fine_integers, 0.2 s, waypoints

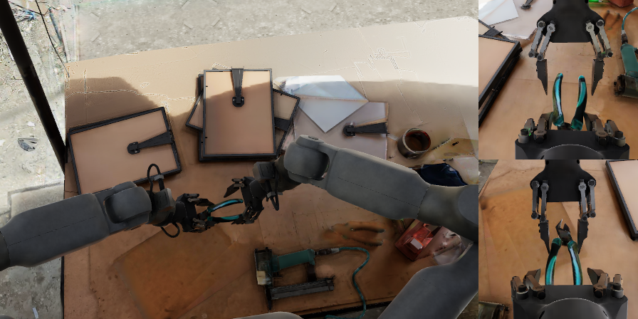R 410 -59 92, -7 57 -82, 99 11 -1, 76. L 406 -16 87, 8 -63 -77, -99 -13 0, 51. Camera 103 -37 1207, 37 -6 -93, -15 -99 0
40956,-5905,9228,-17504,-19605,-5455,7623,40565,-1577,8739,19465,-17157,7019,5084

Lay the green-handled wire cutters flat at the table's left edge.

42305,-18097,8837,-21621,-16392,-6982,5309,38580,8614,6346,23565,-12773,8589,2395
